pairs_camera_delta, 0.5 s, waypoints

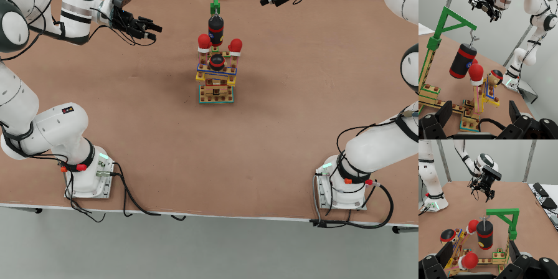R 173 -503 946, -86 19 47, -2 -94 35, 89. L -194 -408 1062, 95 31 10, -13 63 -76, 89. Camera 1138, -1 -36 -93

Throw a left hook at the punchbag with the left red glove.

done
